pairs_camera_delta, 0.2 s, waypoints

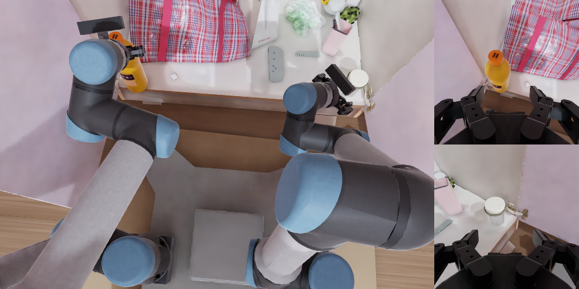R 391 -163 959, 66 -17 73, 51 82 -27, 85. L -254 -241 800, -12 -33 94, 98 -17 6, 70. Camera 1042, 0 -32 -95

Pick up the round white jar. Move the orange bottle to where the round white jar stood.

R: position x=+22 y=-25 z=+95 rotation rx=+6.8 ry=+13.1 rz=-0.2 | L: position x=-14 y=-34 z=+42 rotation rx=+9.8 ry=-7.6 rz=-12.9
